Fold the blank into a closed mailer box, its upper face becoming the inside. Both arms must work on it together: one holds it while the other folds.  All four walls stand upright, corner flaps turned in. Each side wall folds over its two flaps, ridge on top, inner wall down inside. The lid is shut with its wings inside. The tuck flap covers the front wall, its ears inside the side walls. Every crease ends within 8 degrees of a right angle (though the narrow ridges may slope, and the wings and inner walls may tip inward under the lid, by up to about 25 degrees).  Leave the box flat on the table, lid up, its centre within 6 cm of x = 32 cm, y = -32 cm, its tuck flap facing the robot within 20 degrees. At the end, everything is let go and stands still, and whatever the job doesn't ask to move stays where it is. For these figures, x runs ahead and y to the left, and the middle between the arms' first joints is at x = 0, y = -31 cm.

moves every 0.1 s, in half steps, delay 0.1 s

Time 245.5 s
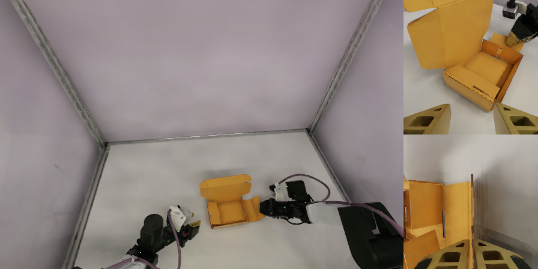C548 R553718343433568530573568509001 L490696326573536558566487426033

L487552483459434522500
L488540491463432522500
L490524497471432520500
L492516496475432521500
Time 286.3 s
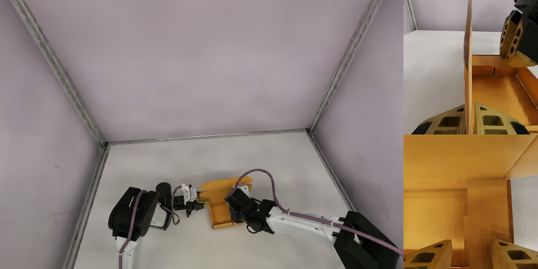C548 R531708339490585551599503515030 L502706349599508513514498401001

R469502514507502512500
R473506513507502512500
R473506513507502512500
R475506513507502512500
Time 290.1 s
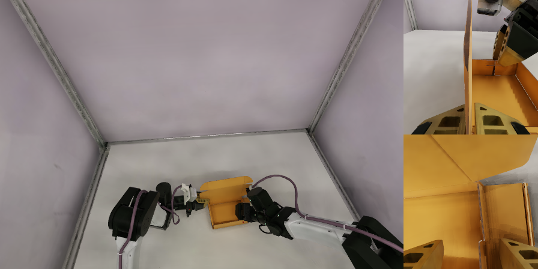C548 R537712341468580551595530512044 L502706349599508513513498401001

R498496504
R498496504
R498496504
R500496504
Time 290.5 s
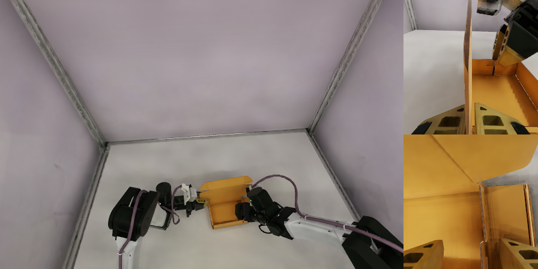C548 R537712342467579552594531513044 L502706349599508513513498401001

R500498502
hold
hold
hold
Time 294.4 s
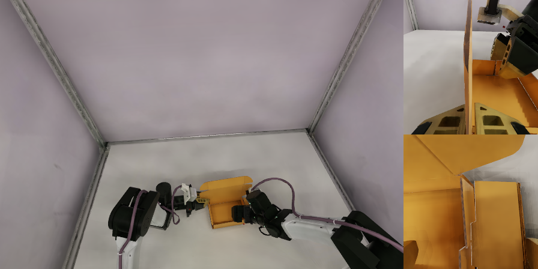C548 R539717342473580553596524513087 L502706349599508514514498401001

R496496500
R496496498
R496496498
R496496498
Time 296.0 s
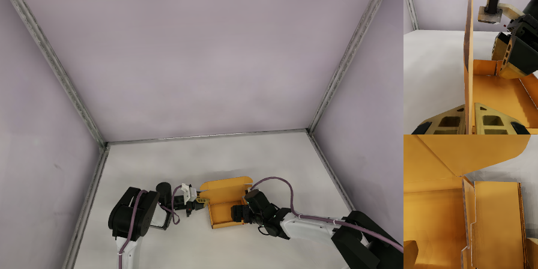C548 R539716342474582552597523512087 L502706349599508514514498401001

R494472500502500502494
R496490496498502502494
R502506492
R506512494498502502500
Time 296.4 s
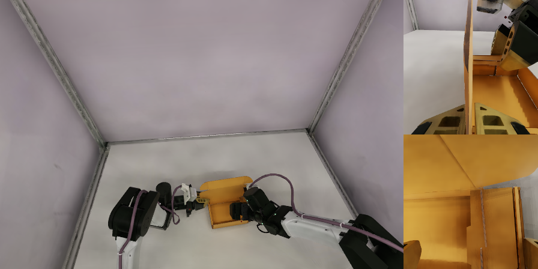C548 R536712342472580553596524513082 L502706349599508514514498401001

R508512498
R510516499
R510522499
R512526499
R514530499
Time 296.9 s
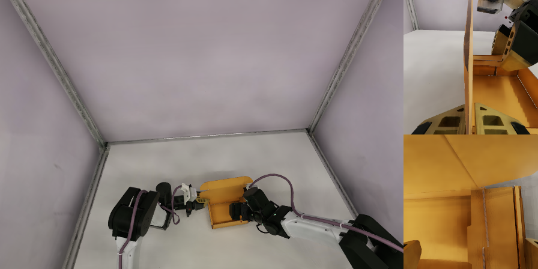C548 R536712342472580553596525513082 L502706349599508514514498401001

R516532497
R518532495
R518528497
R518526497
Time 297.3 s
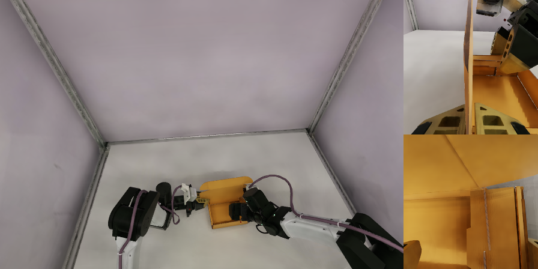C548 R535713342471580553596526514082 L502706349599508513514498401001

R516526497
R516526495
R518526495
R516520495
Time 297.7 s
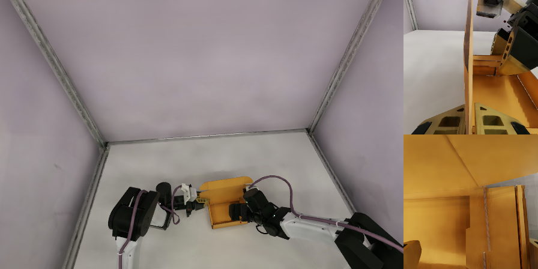C548 R536714342471580553596525514082 L502706349599508513514498401001

R510510501
R506500504
R504500504
R504502502
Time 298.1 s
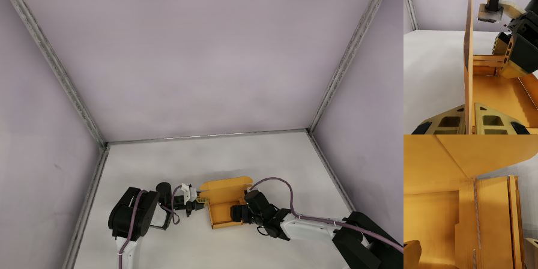C548 R537716342472580553596525513082 L502706349599508513514498401001

hold
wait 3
R508496496
R516492495498502500500
R524476495500502500494
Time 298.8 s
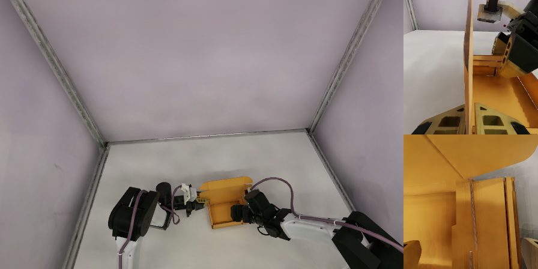C548 R538716342472580553596525512082 L502706349599508513514498401001

R528456500500500498494
R522436497502498498490
R516430495500498498493
R506444494
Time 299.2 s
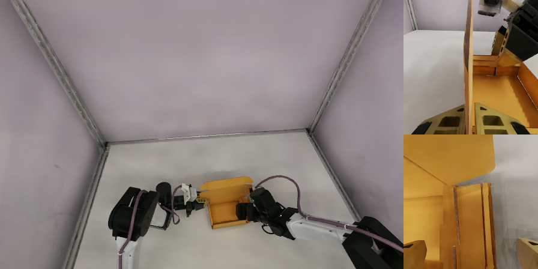C548 R542712342473580553596525511071 L502706349599508513514498401001

R490450497500498498493
R480458495498498498493
R480462495
R474468495
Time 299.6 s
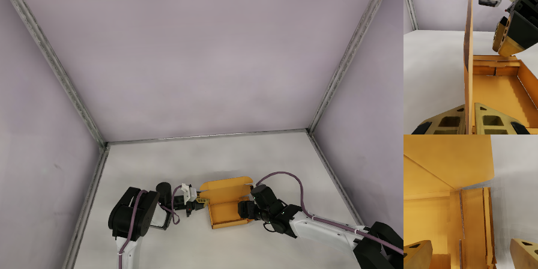C548 R542708342473581553596524511063 L502706349599508513514498401001

R474478493
R474482495
R480484499
R486490501
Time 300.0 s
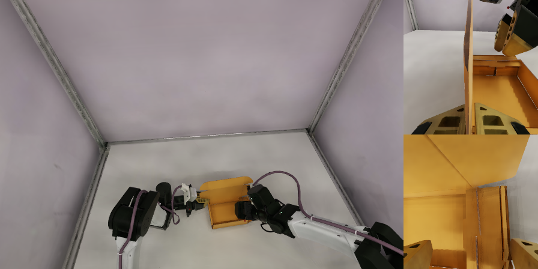C548 R538707341472581552596525513063 L502706349599508513514498401001

R490498503
R490500503
R490496505
R490490507506504500500
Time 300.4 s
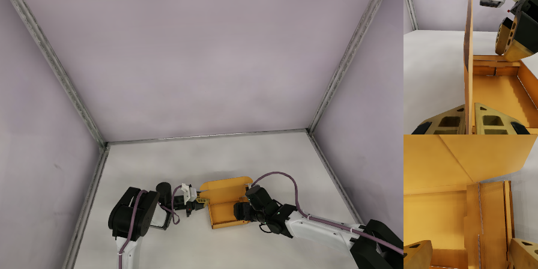C548 R538709340472582550596525513063 L502706349599508513514498401001

R490486507506504500500
R490484507506504502500
R492486508506504500500
R492486508506502500500
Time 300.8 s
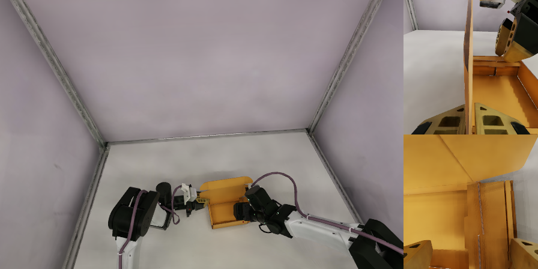C548 R537709340473582550596525512063 L502706349599508513514498401001

R492486508506502500500
R494486508
R494488508
R496488508
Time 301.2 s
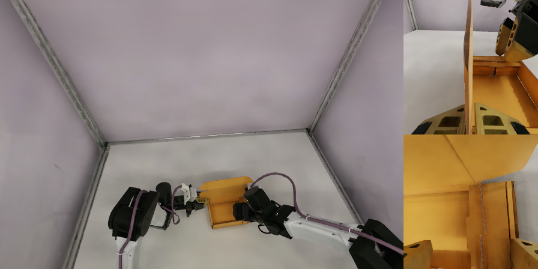C548 R537709340474581552596524512063 L502706349599508513514498401001

R496492504
R498496502
hold
hold
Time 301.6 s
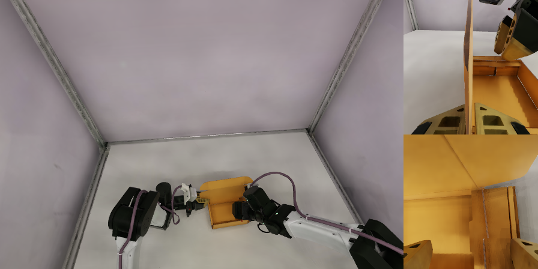C548 R536708341474581553596524511063 L502706349599508513514498401001

R498504500
R498512502500500504500
R502516502
R506522500
R514528495
R521534491494498498500
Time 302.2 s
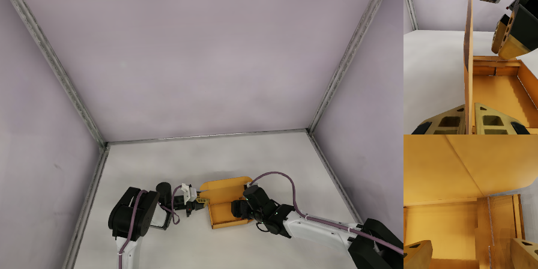C548 R535707343472578555596526512063 L502706349599508513514498401001

R527540487492498498500
R529542488492498498500
R527542487492496498500
R525540487492496498500
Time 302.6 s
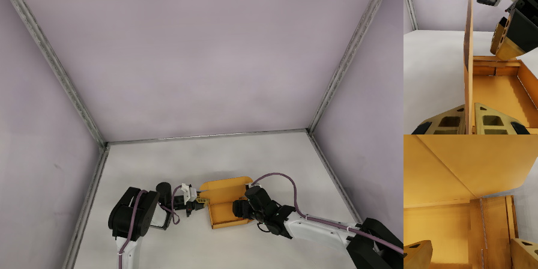C548 R537708343472578556596526511063 L502706349599508513514498401001

R523540487492496498500
R523540485492496498500
R521540485492494498500
R521540485492494498500
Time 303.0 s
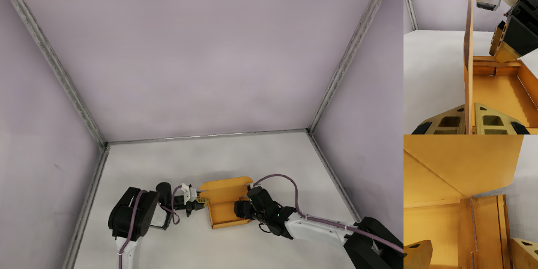C548 R539710344473578556596526510063 L502706349599508513514498401001

R517536485492494498500
R515532483492494498500
R513528485492494498500
R513528483492496498500
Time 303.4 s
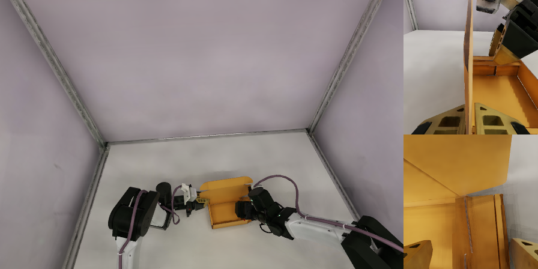C548 R540711344472578556596526511063 L502706349599508513514498401001

R513528483490496497500
R515528483490496495500
R513524485492496496500
R509516488494496498500
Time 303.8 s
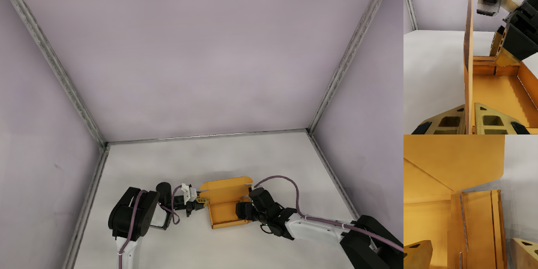C548 R540713343472579555596526511063 L502706349599508513514498401001

R504510492
R500504496
hold
hold
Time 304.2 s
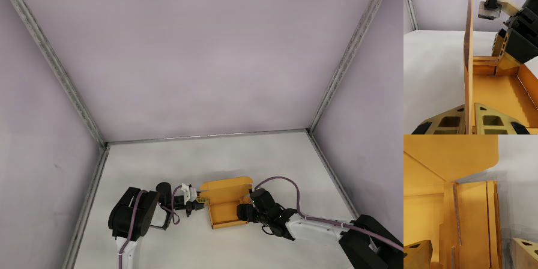C548 R541715342472580553596526512063 L502706349599508513514498401001

hold
R500500498501502490491
R500500500501502480491
R500498500501502476488
R502490504503502474493
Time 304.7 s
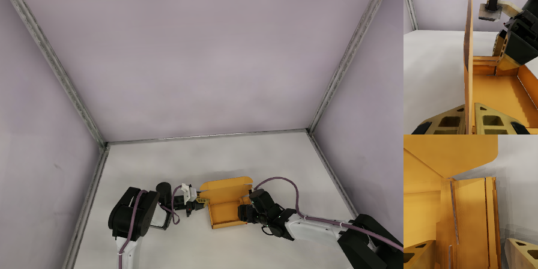C548 R541716341474581552597523512053 L502706349599508513514498401001

R502484508505502480492
R506486508505504484500
R506490506505502488495
R504490506503502490500
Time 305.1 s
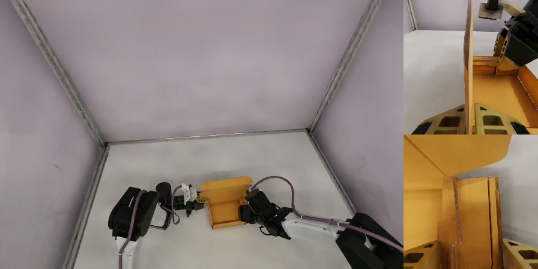C548 R541716341479582553598517512043 L502706349599508513514498401001

R502490506502502492500
R500490506502502494500
R500490506502502494500
R500494502
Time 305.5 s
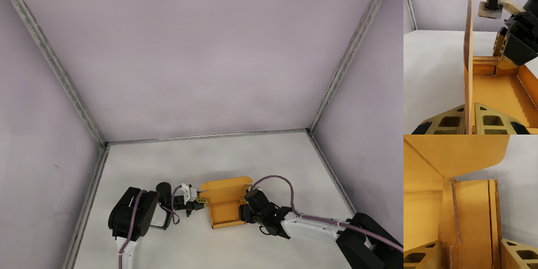C548 R542715342482583553598514512041 L502706349599508513514498401001

R500496500500500506500
R500496500499500516500
R500496500497500526500
R498494498496500536500
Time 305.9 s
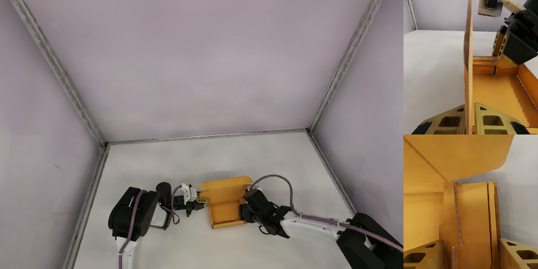C548 R541715342482583553598514512041 L502706349599508513514498401001

R496488498498500542500
R490478499500500546500
R482470505503498550500
R482468507503498552500
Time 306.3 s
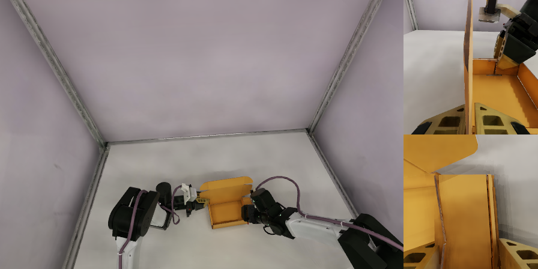C548 R544717341474583550596525509041 L502706349599508513514498401001

R482470505504498542500
R480470505506498534500
R480470505507498526500
R482470503509498523500
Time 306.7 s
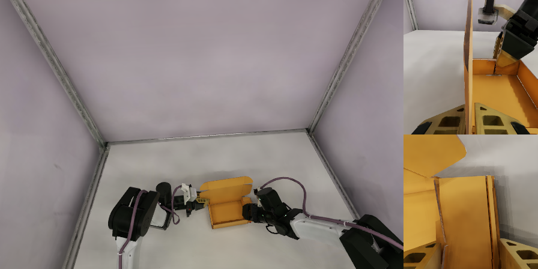C548 R543716341465580549593536508041 L502706349599508513514498401001

R486472503507498520500
R488474503507498518500
R490476505507500516500
R492484506505500510500
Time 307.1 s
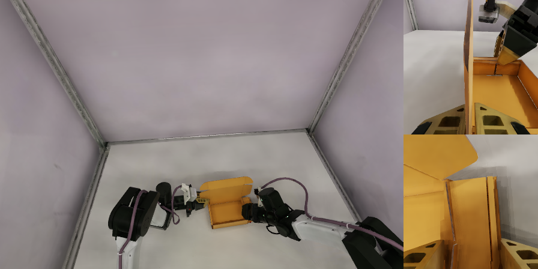C548 R542714341460577550591541509041 L502706349599508513514498401001

R496492504504500506500
R500496502
hold
hold
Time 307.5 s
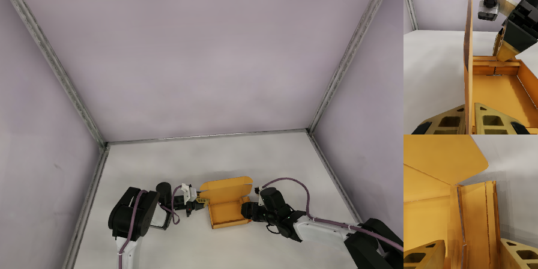C548 R541713342457574551589545510041 L502706349599508513514498401001

hold
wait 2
R498502500500500494509
R496500502501498490509
R496502502501498482507
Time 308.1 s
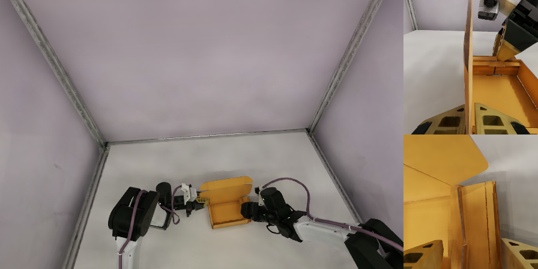C548 R541713342457574551589545510047 L502706349599508513514498401001

R498504502501500474500
R496504504502500466500
R500508502502500462500
R508518502503500450500
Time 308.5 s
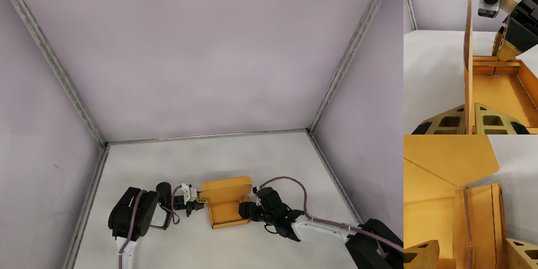C548 R540712342460575552591540511051 L502706349599508513514498401001

R514530499501500442500
R518532497499500446495
R522530497498502454495
R526524497498502466492
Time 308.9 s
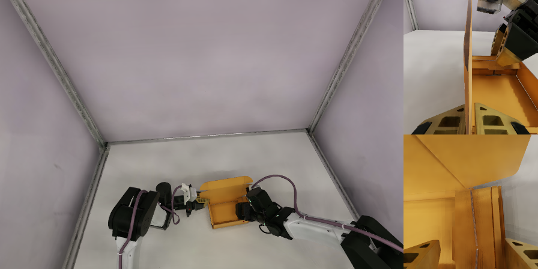C548 R539712343474579555597522513048 L502706349599508513514498401001

R520520497497502474494
R514516497497500478494
R510516497495498482500
R506516496495498482500
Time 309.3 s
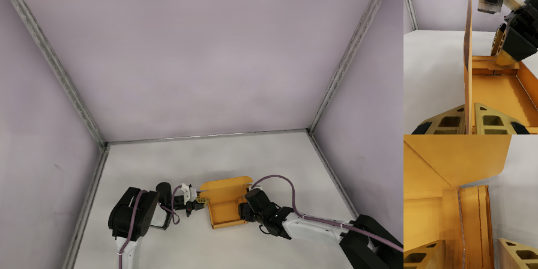C548 R541713343480580556598516512040 L502706349599508513514498401001

R504514496495498484500
R504514498497498484500
R504514496497498486500
R506512494497500490500
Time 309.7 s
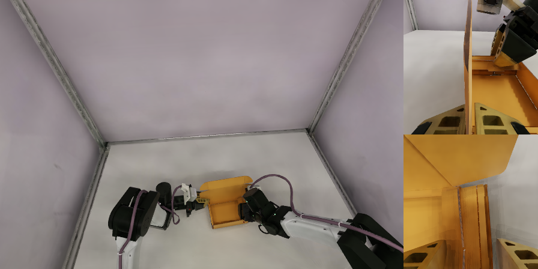C548 R541713343482581555598514512039 L502706349599508513514498401001

R508510494496500494500
R506506496
R504504496
R504504498
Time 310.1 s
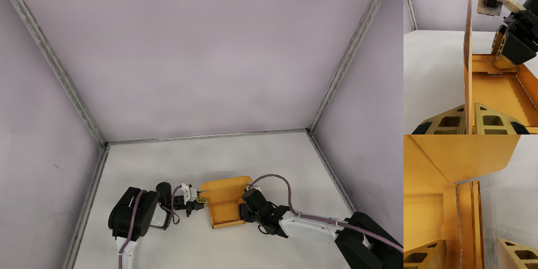C548 R541714343484582555599510513039 L502706349599508513514498401001

R504504498
R504504498
R504504498
R504504498
R502504498
R502504496
R502502496
R502502498
hold
R502496496500500502509
R504490494500500504509
R512480497499500510520
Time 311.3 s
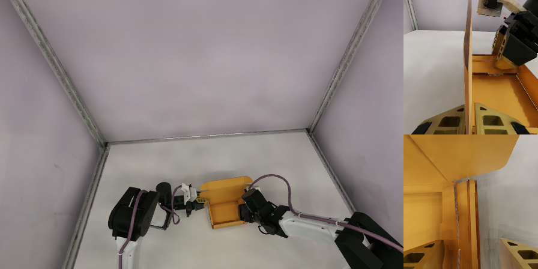C548 R541714343485583554599510513043 L502706349599508513514498401001

R518468501499500518515
R528464506501500522516
R530462506503498524508
R516472503503494520500
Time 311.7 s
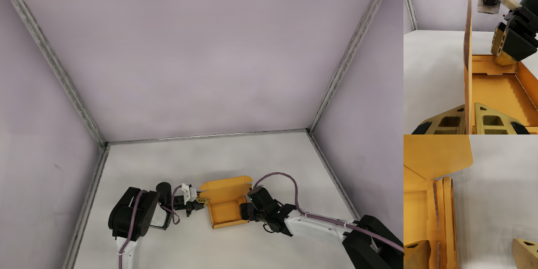C548 R547713343485584552599512510068 L502706349599508513514498401001

R506482500503492516500
R502490500505492514500
R502494500505494512500
R502498500505496510500
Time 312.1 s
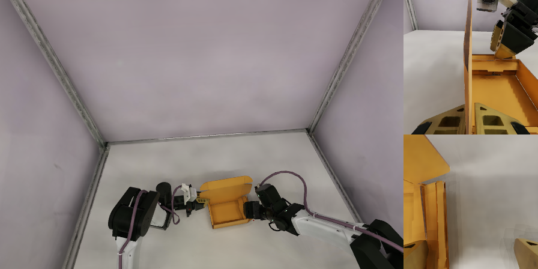C548 R550713343481584551598516510070 L502706349599508513514498401001

R500498502505496510500
R500500502506496508500
R504502502506496508500
R508504502506498508500
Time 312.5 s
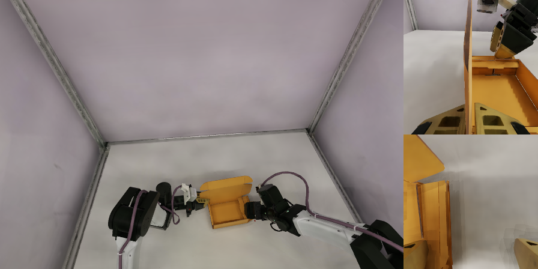C548 R550713343479583551598517512070 L502706349599508513514498401001

R510506503506498506500
R514506501506500504500
R516506501
R518508501
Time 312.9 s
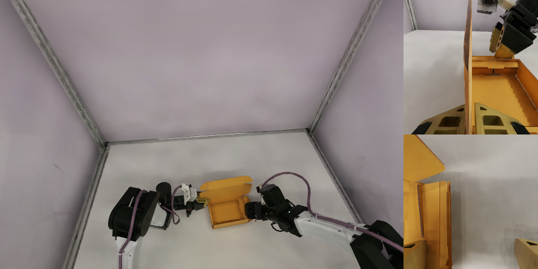C548 R550713343476582552597520513070 L502706349599508513514498401001

R518506501
R518506501
R516506501
R514506499
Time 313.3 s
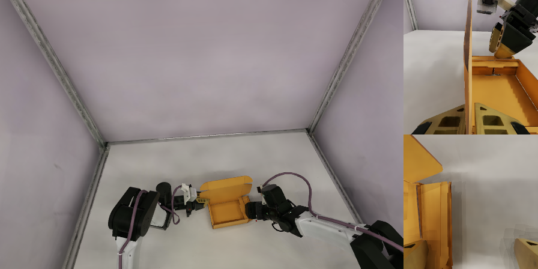C548 R551713343475582552597520514070 L502706349599508513514498401001

R514506499
R512506499
R510504499
R506504498
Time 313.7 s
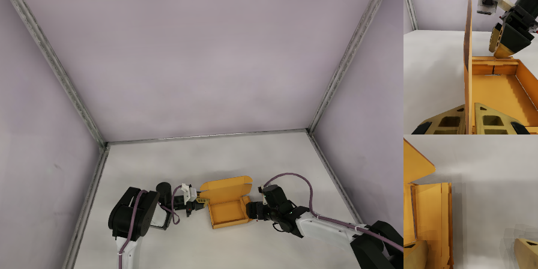C548 R552714344476582552597520513070 L502706349599508513514498401001

R504502498
hold
hold
R496498498
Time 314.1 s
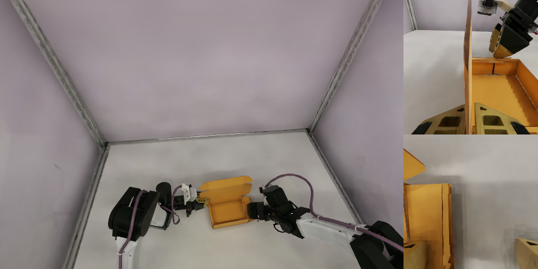C548 R553714344478582553597519512070 L502706349599508513514498401001

R496498498
R496498498
R496498498
R496498498
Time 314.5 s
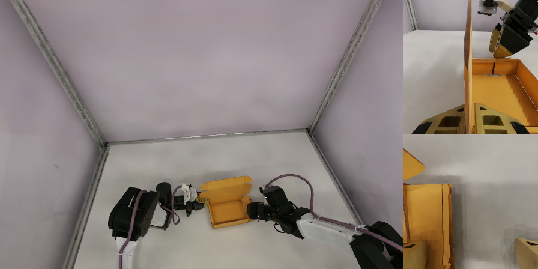C548 R553714344478581554597519512070 L502706349599508513514498401001

R496498498
R496498498
R496498498
R494492502498498506488
R490486503497498510488
R478478503497500520470
R470468508498502528476
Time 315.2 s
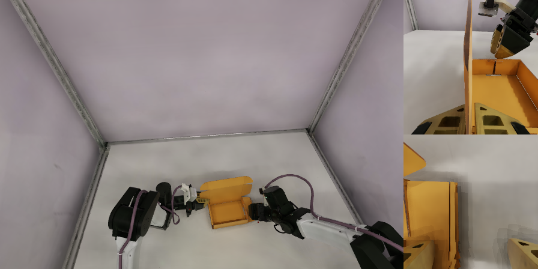C548 R553715342476582551597520513053 L502706349599508513514498401001

R461464510500504536463
R457464512500504540475
R461470514502506532477
R463472520507506524489
